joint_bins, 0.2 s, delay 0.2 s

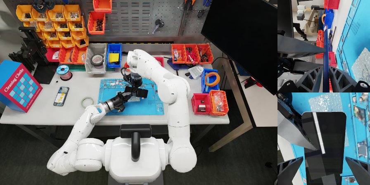R joints 43 -96 -60 -64 87 40 70, 458 -12 112, -8 2 -100, 97 -21 -8, 79. L joints -88 45 104 -115 42 -28 -11, 447 26 99, 55 -83 -7, -9 3 -100, 9. Camera -166 -3 1087, 53 -2 -85, -1 -100 1

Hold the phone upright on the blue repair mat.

132 133 124 129 123 122 136 255 127 117 123 117 89 142 94 0
